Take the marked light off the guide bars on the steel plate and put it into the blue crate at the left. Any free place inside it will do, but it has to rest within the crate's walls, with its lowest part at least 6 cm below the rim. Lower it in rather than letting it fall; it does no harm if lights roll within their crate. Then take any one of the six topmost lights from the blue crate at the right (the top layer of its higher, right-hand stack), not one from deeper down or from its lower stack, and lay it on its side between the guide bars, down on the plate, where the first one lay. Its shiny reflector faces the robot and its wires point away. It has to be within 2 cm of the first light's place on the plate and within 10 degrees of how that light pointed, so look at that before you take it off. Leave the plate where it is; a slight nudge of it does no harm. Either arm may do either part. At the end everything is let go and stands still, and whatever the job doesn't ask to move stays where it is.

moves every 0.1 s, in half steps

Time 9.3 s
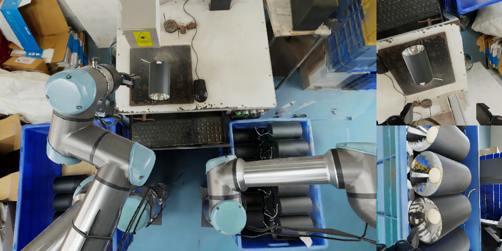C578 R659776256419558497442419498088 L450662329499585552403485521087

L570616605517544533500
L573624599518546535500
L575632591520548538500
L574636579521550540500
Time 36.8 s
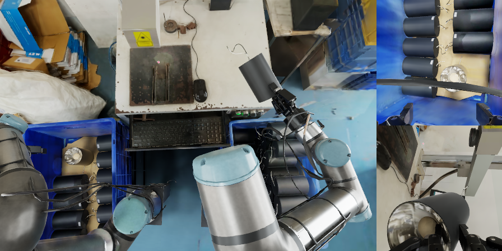C578 R575686327450510586489401506028 L341738273526597503404526489087

R440470605512508517490
R430470617511510521490
R418472624511512523490
R406478628511512525490
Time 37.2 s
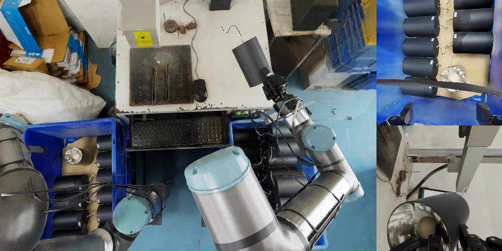C578 R567682341453502588498400501028 L341738273526597503404526489087

R394484629508514527490
R384494629504516526490
R372504626500518527490
R361516620494518525490
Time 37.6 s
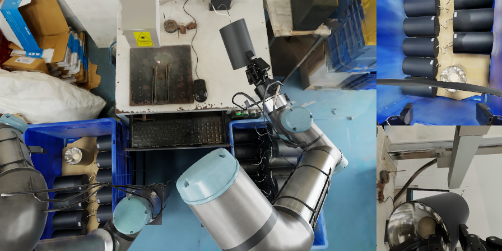C578 R553681357459494591509400498028 L341738273526597503404526489087

R351530611490520524490
R341544599487520522490
R335556583483522519490
R328570567478522513490
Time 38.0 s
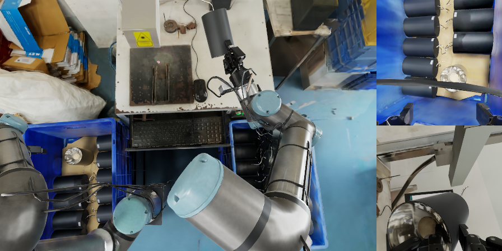C578 R535685369467495594519402502028 L341738273526597503404526489087

R323580547475522509490
R321590528474522504490
R322598508471520499490
R324602488470520495490
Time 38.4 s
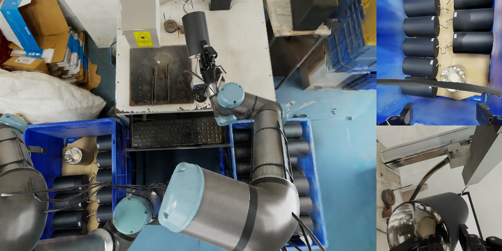C578 R513695374476505597523403510028 L341738273526597503404526489087

R331604469471520491490
R339602452472518487490
R349598436473518483490
R360594424474516480490
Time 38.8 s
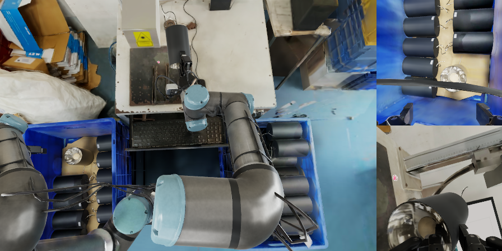C578 R496706370483516597520404519028 L341738273526597503404526489087

R374586415477514476490
R388578410479512475490
R403568407482512473490
R417558409486510474490
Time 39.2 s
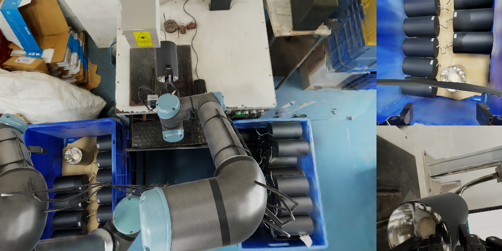C578 R479718359492528596511405529028 L341738273526597503404526489087

R430548414487508476490
R443540421489508477490
R454532432492506482490
R465524447493504484490
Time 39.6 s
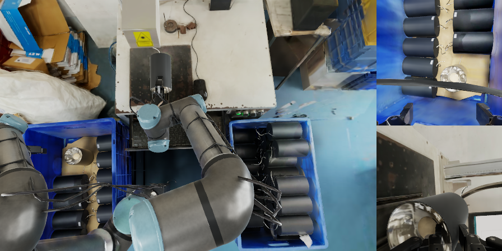C578 R472723349498533594504406533028 L341738273526597503404526489087

R476516462496504489490
R485508476498502491490
R491504486
R496500493
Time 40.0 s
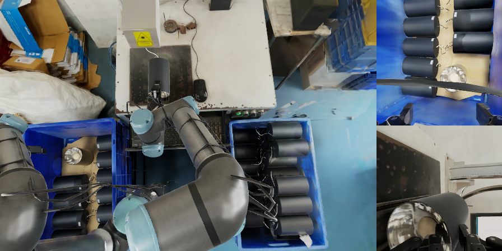C578 R470725345500534594500406534027 L341738273526597503404526489087

hold
hold
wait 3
R500512502
R500534502
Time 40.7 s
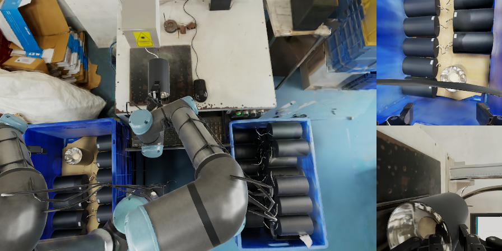C578 R469725345500534594499406534027 L341738273526597503404526489087

R500544502
R500540500
R500530500
R500518498
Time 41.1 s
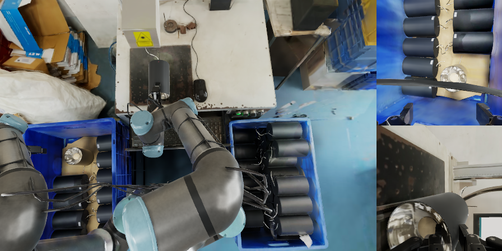C578 R469729345500534594500406534027 L341738273526597503404526489087

R500510498
R500506498
R500504498
R500504498
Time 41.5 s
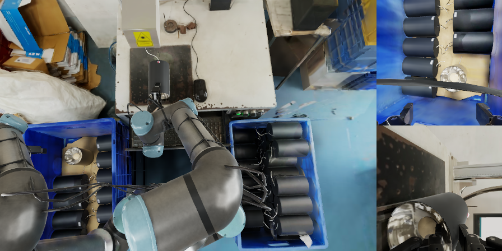C578 R469730346500534594500406534027 L341738273526597503404526489087

R500504498
R500504498
R500504498500500500526
R500504498500500500526
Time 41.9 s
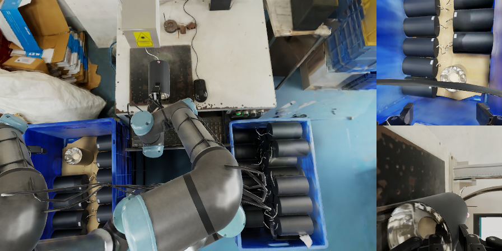C578 R469730346500534594500406534027 L341738273526597503404526489087

R500504498500500500526
R500504498500500500526
R500502498500500500519
hold
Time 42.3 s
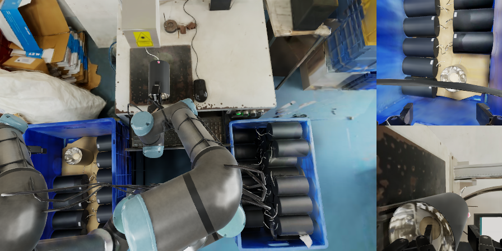C578 R469730345500534594500406534053 L341738273526597503404526489087

hold
hold
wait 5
R499484485500500500523
R501470469500500500523
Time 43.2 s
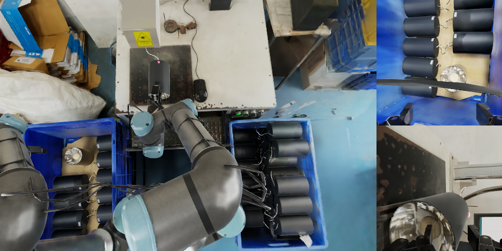C578 R469730345500534594500406534053 L341738273526597503404526489087

R500442457500500500535
R499420451500500500534
R499394459500500500520
R501376471500500500512
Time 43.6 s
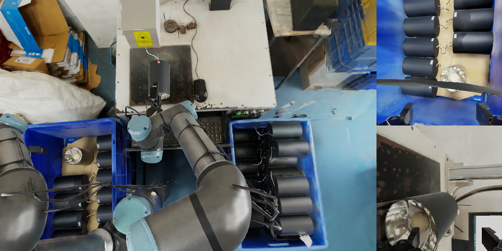C578 R469723340500534594500406534086 L341738273526597503404526489087

R500384482
R500394490
R501426494
R500452498
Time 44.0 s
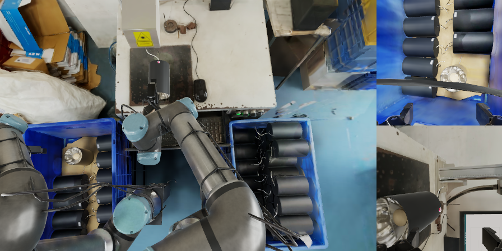C578 R469710338500534594500406534087 L341738273526597503404526489087

R500474500
R500486500
R500494502
hold
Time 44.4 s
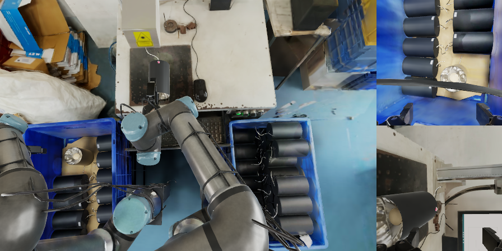C578 R469707338500534594500406534087 L341738273526597503404526489087

hold
hold
hold
hold
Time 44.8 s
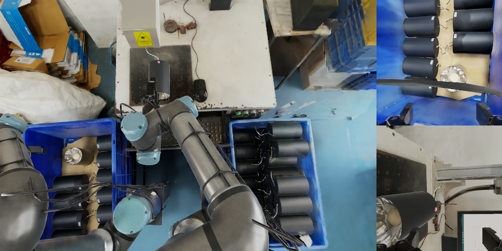C578 R469706338500534594500406534087 L341738273526597503404526489087

hold
hold
hold
hold
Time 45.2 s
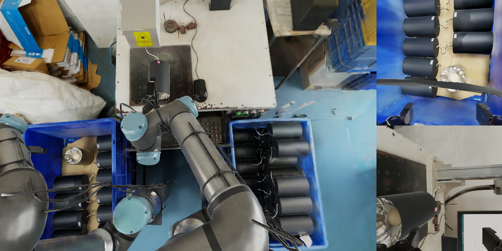C578 R469706338500534594500406534087 L341738273526597503404526489087

hold
hold
hold
hold
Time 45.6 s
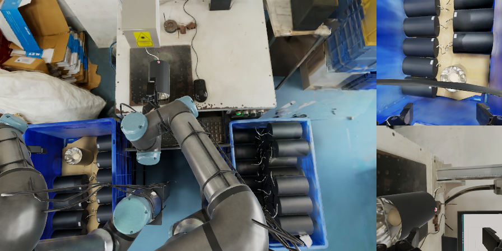C578 R469706338500534594500406534087 L341738273526597503404526489087

done
